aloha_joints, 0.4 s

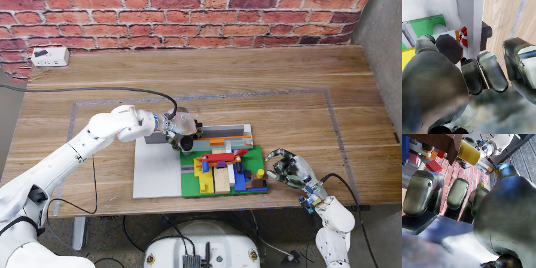R joints -73 -20 7 -80 43 39 56, 391 -203 193, -1 87 49, -100 -1 0, 29, tips 41 -141 240, 43 -180 240, 32 -140 150, 53 -143 142, 67 -149 120. L joints 2 52 68 -100 36 -24 -29, 530 50 117, -1 -2 -100, 62 -78 1, 63, tips -13 131 242, -13 206 239, 4 149 142, 22 154 132, 41 162 118. Camera 0 22 1123, 48 -2 -88, -5 -100 0
[0.033, 0.911, 1.187, -1.742, 0.629, -0.418, -0.500, 0.65, -0.013, 0.131, 0.242, -0.013, 0.206, 0.239, 0.004, 0.149, 0.142, 0.022, 0.154, 0.132, 0.041, 0.162, 0.118, -1.275, -0.346, 0.121, -1.390, 0.744, 0.676, 0.983, 0.31, 0.041, -0.141, 0.240, 0.043, -0.180, 0.240, 0.032, -0.140, 0.150, 0.053, -0.143, 0.142, 0.067, -0.149, 0.120]

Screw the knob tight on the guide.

[0.171, 0.954, 1.146, -2.023, 0.655, 0.072, -0.648, 0.69, -0.013, 0.131, 0.242, -0.012, 0.206, 0.239, 0.004, 0.149, 0.142, 0.022, 0.153, 0.132, 0.041, 0.162, 0.118, -1.275, -0.346, 0.121, -1.390, 0.744, 0.676, 0.983, 0.32, 0.041, -0.142, 0.239, 0.043, -0.179, 0.240, 0.032, -0.140, 0.150, 0.053, -0.143, 0.142, 0.067, -0.149, 0.120]
